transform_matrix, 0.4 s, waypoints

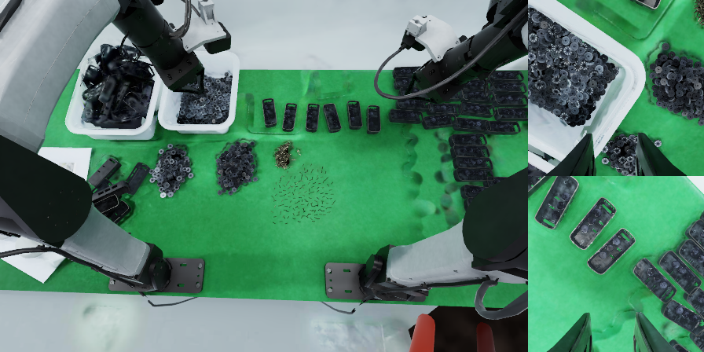R 352 -290 181, 30 16 -94, 66 -75 9, 27. L 349 139 198, 17 -19 -97, -83 -56 -3, 28. Camera 6 -18 604, 35 4 -93, 3 -100 -3
right matrix: 0.689 0.658 0.304 0.352 0.644 -0.748 0.159 -0.290 0.332 0.085 -0.939 0.181; gripper: 0.027
left matrix: 0.535 -0.829 0.166 0.349 -0.808 -0.559 -0.186 0.139 0.247 -0.035 -0.968 0.198; gripper: 0.028

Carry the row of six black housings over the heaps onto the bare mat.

right matrix: 0.305 0.936 0.177 0.384 0.916 -0.339 0.213 -0.296 0.259 0.097 -0.961 0.086; gripper: 0.026
left matrix: 0.069 -0.998 0.002 0.398 -0.981 -0.068 -0.181 0.050 0.181 0.011 -0.983 0.102; gripper: 0.027
